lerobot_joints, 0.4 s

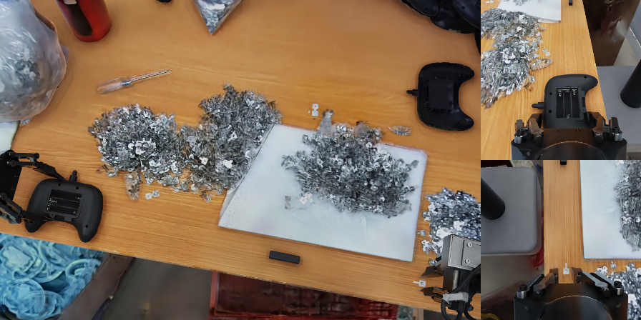R joints 88 34 -150 115 46 -10 -42, 337 -297 21, -1 23 -97, 100 0 -1, 19. L joints 133 9 -76 -95 -43 -8 61, 368 295 10, 1 -65 -76, -100 -1 0, 67. Camera 164 -43 1038, 30 5 -95, 18 -98 0
{"right_j1.pos": 88.4, "right_j2.pos": 34.0, "right_j3.pos": -150.5, "right_j4.pos": 114.8, "right_j5.pos": 45.9, "right_j6.pos": -9.9, "right_j7.pos": -41.6, "right_grip.pos": 21, "left_j1.pos": 133.0, "left_j2.pos": 9.0, "left_j3.pos": -76.3, "left_j4.pos": -95.0, "left_j5.pos": -42.5, "left_j6.pos": -8.3, "left_j7.pos": 60.9, "left_grip.pos": 76}

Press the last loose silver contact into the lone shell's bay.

{"right_j1.pos": 92.5, "right_j2.pos": 19.0, "right_j3.pos": -155.0, "right_j4.pos": 105.2, "right_j5.pos": 42.8, "right_j6.pos": 6.2, "right_j7.pos": -50.9, "right_grip.pos": 22, "left_j1.pos": 133.0, "left_j2.pos": 9.0, "left_j3.pos": -76.3, "left_j4.pos": -95.0, "left_j5.pos": -42.5, "left_j6.pos": -8.3, "left_j7.pos": 60.9, "left_grip.pos": 68}
